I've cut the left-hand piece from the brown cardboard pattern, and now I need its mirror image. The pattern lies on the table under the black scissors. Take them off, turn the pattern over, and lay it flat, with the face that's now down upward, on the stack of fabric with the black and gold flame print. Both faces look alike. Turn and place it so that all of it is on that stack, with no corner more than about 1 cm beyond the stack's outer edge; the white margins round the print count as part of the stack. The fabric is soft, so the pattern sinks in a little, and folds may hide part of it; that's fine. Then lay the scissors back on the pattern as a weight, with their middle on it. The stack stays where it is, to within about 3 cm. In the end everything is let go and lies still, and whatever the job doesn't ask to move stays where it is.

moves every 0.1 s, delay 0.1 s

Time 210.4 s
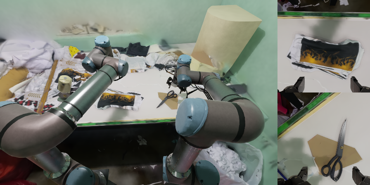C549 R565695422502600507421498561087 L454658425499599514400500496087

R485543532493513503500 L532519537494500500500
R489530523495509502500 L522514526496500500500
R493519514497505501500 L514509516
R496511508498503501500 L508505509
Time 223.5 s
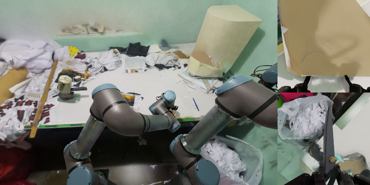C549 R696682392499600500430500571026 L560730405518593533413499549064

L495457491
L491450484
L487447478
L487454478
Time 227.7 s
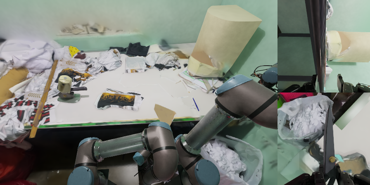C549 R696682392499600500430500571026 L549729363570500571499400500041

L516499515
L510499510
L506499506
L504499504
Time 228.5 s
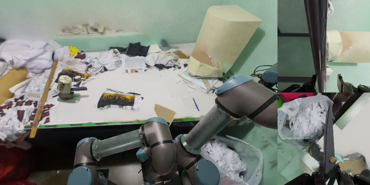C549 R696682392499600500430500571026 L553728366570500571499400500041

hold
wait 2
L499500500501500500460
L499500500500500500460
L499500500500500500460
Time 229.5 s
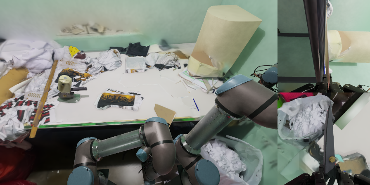C549 R696682392499600500430500571026 L553728366570499571499400500003

hold
L500496500
L499491500
L490478504504499506497
L482465508508499511497
L464454516517498522497
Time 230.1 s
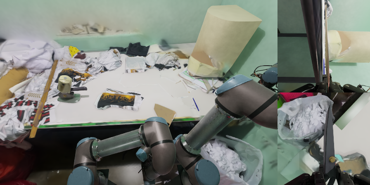C549 R696682392499600500430500571026 L551725367570500572502400498003

L449445523524497532497
R492500502 L435442530530496541497
R483499504500502500490 L425441534533496547497
R460499509500504500490 L417444537536497551497
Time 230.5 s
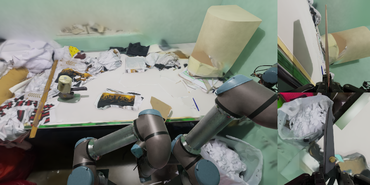C549 R696682392499600500430500571026 L539713373567504574529407479003

R439498514500506500490 L412447538537497554497
R418497519500509500490 L408452539537499557497
R404497522500510500490 L406456540537500559497
R394497524500511500490 L404461541536501562497
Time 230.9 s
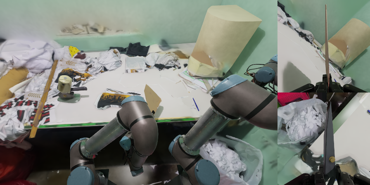C549 R683682395500600500433500574026 L521702381563510577562434458003

R389497525500512500490 L402466541536502563497
R387496525500512500490 L400473542535504565497
R386496525500512500490 L399478542535505566497
R385496525500512500490 L398485543533507567497
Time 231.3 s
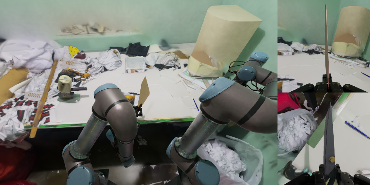C549 R657681400500600500441500580026 L497693391556518581583489445003

R385496525500512500490 L398490543532508567497
R385497525500512500490 L397496543531509568497
R385497525500512500490 L397500543529511568497
R385497525500512500490 L397505543528512568497
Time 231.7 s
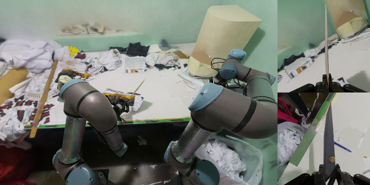C549 R626679407500600500450500587026 L470691403547527584564555447003

R385497524500512500490 L398508543526514568497
R385496524500512500490 L398512543524515567497
R385496524500512500490 L398515543522515565497
R384496524500512500490 L398518543516512556497
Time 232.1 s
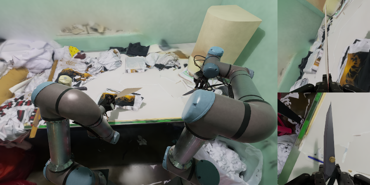C549 R599679413500600500459500591026 L445694413539534586516589457003

R385496525500512500490 L398520543511509547497
R385497525500512500490 L407526540505504532497
R385497525500513500490 L415529536501500521497
R385497525500513500490 L436533527499499512497
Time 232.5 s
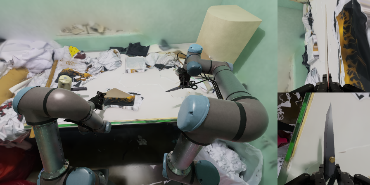C549 R571677419500600500469500595026 L421699423531540586480591465003

R384497525500513500490 L455536519498498506497
R388498524500512500490 L473534511498499503497
R391498523499511500490 L485531506
R406499520499510500490 L492524503
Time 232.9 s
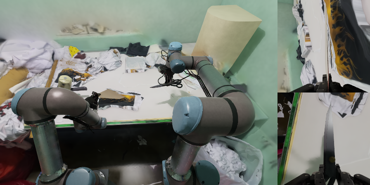C549 R544676425500600500479500598026 L411707428528543586476590463003

R420499517499508500490 L496518501
R441500512500506500490 L498511501
R459501509500504500490 L499506500
R475501505 L500503500
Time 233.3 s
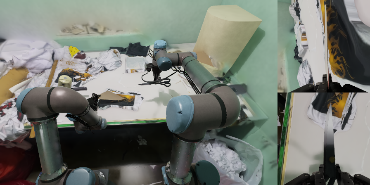C549 R527675428500600500485500599025 L410711428528543586476590463003

R486502503
R492502501
R496502501
R498502500
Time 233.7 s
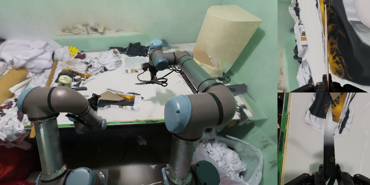C549 R522675429500600500486500599025 L410712428528543586475590463002

R499502500
hold
hold
hold
hold
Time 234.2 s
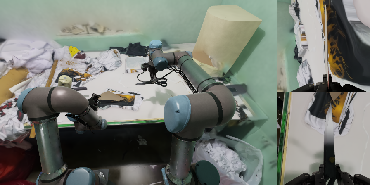C549 R522676429500600500486500599025 L410712428528543586475590463002

hold
hold
L500499500500500500522
L500499500500500500522
L500499500500500500522
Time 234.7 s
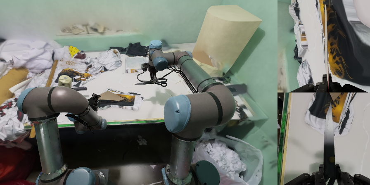C549 R522676429500600500486500599025 L410712428528543586475589463002

L500499500501500500522
L500502500499499499511
L500505500498499499500
L499512499494497497500
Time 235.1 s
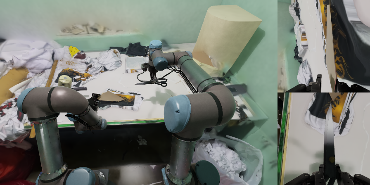C549 R522676429500600500486500599025 L410711428528543586476590463024

L499518498491496496500
R494501501 L498522496489496496500
R489502501 L498524494488495495500
R469507501 L496520487490496496500
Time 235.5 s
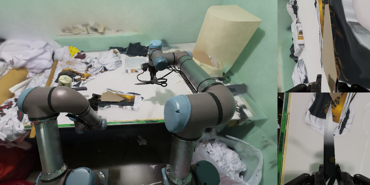C549 R522676429500600500486500599025 L410716427526548583480587456024

R451512502 L494517481492497497500
R431517503 L491509473494498498500
R416521503 L489503468496499498500
R406523503 L487488463
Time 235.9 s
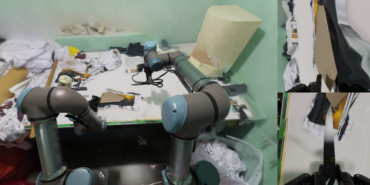C549 R509679430500600500486500599025 L408719423526553581483585450024

R401525503 L487476460
R398526503 L483459458498499500500
R396526503 L481448456497498501500
R396526503 L474437454493494502500
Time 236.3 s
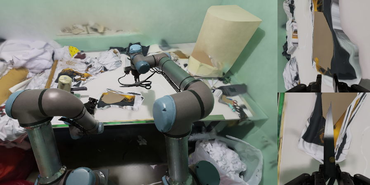C549 R486684430500600500486500599025 L405712413526554580484584448024

R395527502 L468431452490492503500
R396527502 L462428451487489503500
R395527502 L459428450485488504500
R399526502 L462436455485488504500
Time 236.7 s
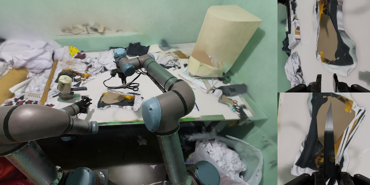C549 R461690431500600500486500599025 L397695403519561577486579440024

R402525502 L467445460486489503500
R416522501 L475458470490492502500
R428519500 L482470479493494502500
R448515500 L489482487495496501500
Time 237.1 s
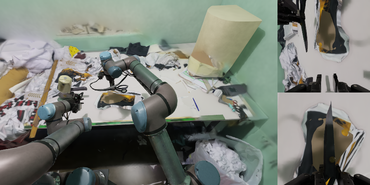C549 R441695432500600500486500599025 L391683394512569572489572432024

R463511499 L494490493497498501500
R477508499 L496495496
R487505499 L498498498
R493504499
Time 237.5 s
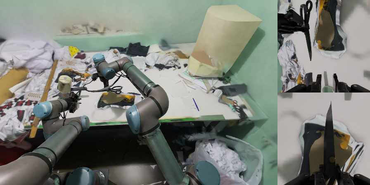C549 R430698432500600500486500599025 L389680392509571570490570429024

R497503499
R498502500
hold
hold
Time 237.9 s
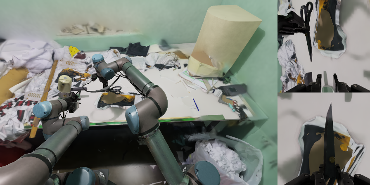C549 R429698431500600500486500599025 L388680392509571569490570429024

hold
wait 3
R500506499
R500512498
R499529496
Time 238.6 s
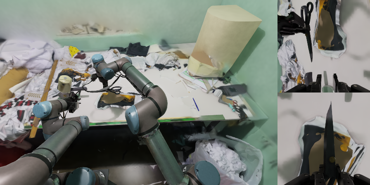C549 R429699431500600500486500599025 L388680392509571569490570429024

R498542494
R498552494
R498559494
R499556495
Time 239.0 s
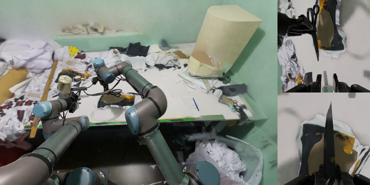C549 R429709430500600500486500599025 L388680392509571569490570429024

R500553496
R500542497
R500532498
R500522499
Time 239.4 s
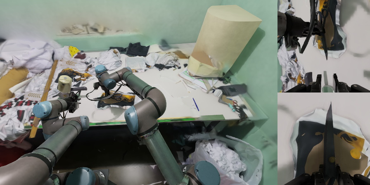C549 R429721429500600500486500599025 L388680392509571569490570429024

R500515499
R500509500
R500506500
R500504500
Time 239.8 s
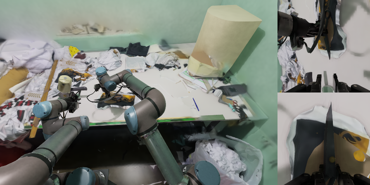C549 R429724429500600500486500599025 L388680392509571569490570429024

R500503499
R500502499
hold
R500501499500499500527
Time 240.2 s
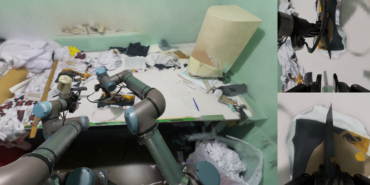C549 R429725429500600500486500599025 L388680392509571569490570429024

R500500500500499500527
R500500500500499500527
R500499500500500500527
R500497500500500500521
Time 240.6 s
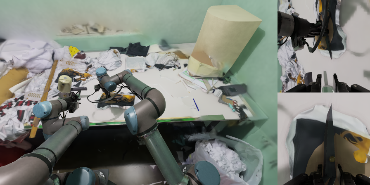C549 R429725429500600500486500599046 L388680392509571569490570429024

R500496500500500500506
R500486500
R500475500
R500457498
